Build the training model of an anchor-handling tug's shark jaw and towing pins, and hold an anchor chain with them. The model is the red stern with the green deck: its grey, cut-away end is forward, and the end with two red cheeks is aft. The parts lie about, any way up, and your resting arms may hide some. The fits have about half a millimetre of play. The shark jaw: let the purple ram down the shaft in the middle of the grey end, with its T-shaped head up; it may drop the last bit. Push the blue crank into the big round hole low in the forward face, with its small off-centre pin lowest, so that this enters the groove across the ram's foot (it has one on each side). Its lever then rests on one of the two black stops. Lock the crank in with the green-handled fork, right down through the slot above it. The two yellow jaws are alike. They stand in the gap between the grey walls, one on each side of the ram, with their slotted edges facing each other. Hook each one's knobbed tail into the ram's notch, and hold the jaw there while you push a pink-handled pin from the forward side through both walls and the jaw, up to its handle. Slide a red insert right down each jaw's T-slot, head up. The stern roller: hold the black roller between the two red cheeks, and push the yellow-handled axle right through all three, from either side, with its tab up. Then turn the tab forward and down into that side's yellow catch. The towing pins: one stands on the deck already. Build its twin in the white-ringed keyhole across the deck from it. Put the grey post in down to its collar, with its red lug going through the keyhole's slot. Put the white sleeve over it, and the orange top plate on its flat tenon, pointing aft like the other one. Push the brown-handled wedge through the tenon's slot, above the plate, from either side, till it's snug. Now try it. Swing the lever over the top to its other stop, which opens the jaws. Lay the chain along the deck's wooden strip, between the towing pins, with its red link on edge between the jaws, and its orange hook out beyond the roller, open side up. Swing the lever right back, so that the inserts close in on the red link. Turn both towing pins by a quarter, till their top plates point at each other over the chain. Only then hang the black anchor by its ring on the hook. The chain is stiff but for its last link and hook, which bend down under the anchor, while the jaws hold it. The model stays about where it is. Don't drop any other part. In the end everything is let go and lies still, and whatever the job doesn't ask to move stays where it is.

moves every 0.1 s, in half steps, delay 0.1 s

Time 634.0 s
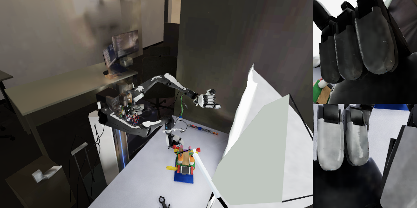C532 R545753504556519419526404495029 L607670516570536439460449424041

L538484541475480521500
L536488541475480521500
L534496540474480523500
L534500540474482523500
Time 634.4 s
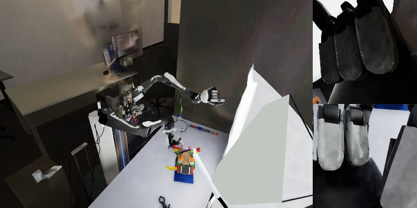C532 R545753504556519419526404495029 L615665525574535442481429432041

L531510535474482525500
L530516531474484525500
L527524528474486525500
L528524533474484525500
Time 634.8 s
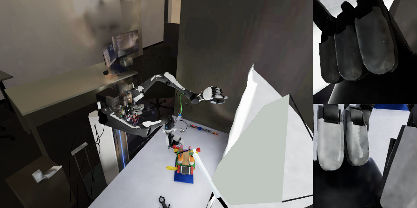C532 R545753504556519419526404495029 L621666532575536445498417444041

L524532530474484525500
L522534529476486525500
L520540529476486527500
L518544529474484527500
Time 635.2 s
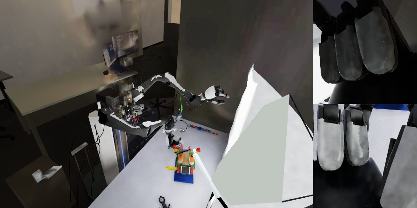C532 R545753504556519419526404495029 L627671540575539446520409463041

L514550528474484527500
L511554525476486527500
L509560524476486527500
L507560526476484525500
